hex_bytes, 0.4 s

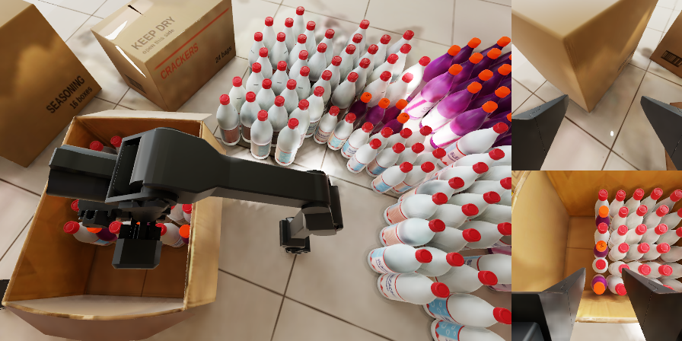R -204 441 100, -47 88 -2, -1 1 100, 43. L -723 470 293, -14 64 75, 98 1 18, 86. Camera 757, 1 92 40, 100 -1 0

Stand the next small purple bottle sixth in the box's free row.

done
